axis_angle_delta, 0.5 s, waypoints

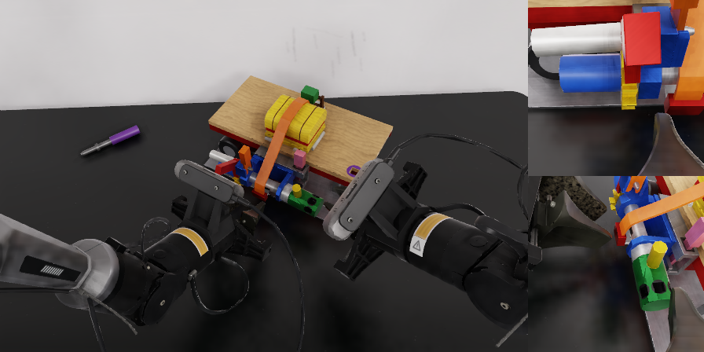R 324 -62 126, 71 51 -49, 70 -62 36, 16. L 370 56 55, 76 -47 -44, -53 -85 -1, 33. Camera 14 19 567, 62 2 -78, -1 -100 -3

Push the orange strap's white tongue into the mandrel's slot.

right position: 0.0 0.0 0.0; gripper: 1.7
left position: 1.9 -1.1 -1.5; rotation: 0.64 0.67 0.36 1.0; gripper: 3.2
